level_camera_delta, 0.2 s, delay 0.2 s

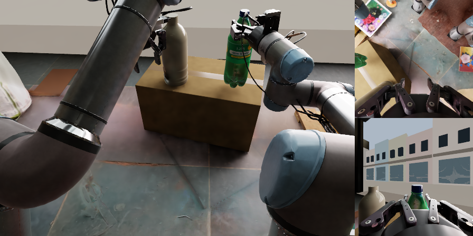R 207 324 804, -26 0 96, 96 0 26, 55. L -111 379 638, 1 100 -1, -81 0 -58, 70. Camera 866, -3 69 72, 100 5 0

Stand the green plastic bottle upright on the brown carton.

R507504508500500500461 L500500500500500500501
